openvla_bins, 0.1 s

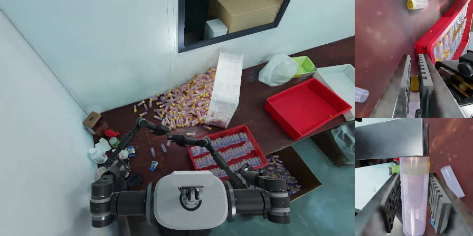R -59 173 1435, -83 -2 56, 47 52 71, 26. L -59 138 1456, 74 42 53, 65 -26 -71, 7. Camera 1462, -1 -51 -86

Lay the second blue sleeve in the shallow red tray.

134 131 126 127 131 122 69 129 126 129 129 127 129 25
